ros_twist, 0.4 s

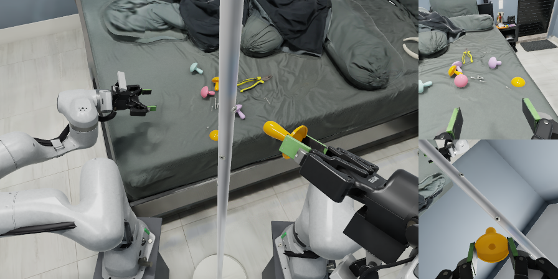R -81 -114 780, 68 71 -16, -48 61 63, 48. L 500 256 193, 32 -90 -31, -94 -34 2, 88. Camera -313 -7 1138, 55 3 -83, 4 -100 -1

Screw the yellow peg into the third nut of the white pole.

right_twist: {linear: {x: -0.008, y: 0.025, z: 0.002}, angular: {x: -0.07, y: -0.35, z: 0.06}}
right_gripper: {position: 0.009}
left_twist: {linear: {x: 0.000, y: 0.000, z: 0.000}, angular: {x: 0.00, y: 0.00, z: 0.00}}
left_gripper: {position: 0.087}
